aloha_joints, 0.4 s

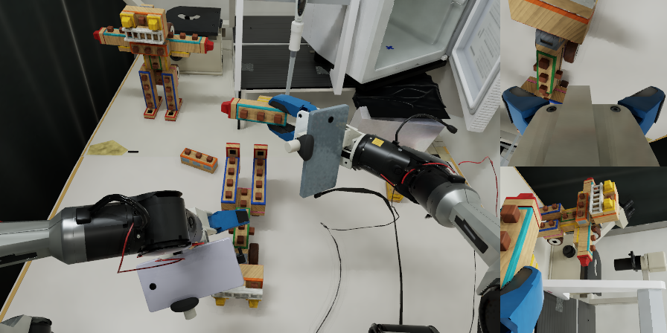R joints -4 69 -40 -76 -52 123, 379 -94 278, 66 73 -18, 29 -3 96, 29. L joints -73 84 -62 25 65 -139, 210 35 116, 40 -12 -91, -20 96 -22, 53. Camera -136 -16 705, 66 -5 -75, -3 -100 5
[-1.274, 1.474, -1.081, 0.434, 1.128, -2.420, 0.37, -0.078, 1.210, -0.694, -1.328, -0.909, 2.153, 0.20]

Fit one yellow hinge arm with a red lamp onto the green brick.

[-1.377, 1.474, -1.185, 0.568, 1.151, -2.482, 0.37, -0.078, 1.210, -0.694, -1.328, -0.909, 2.153, 0.00]
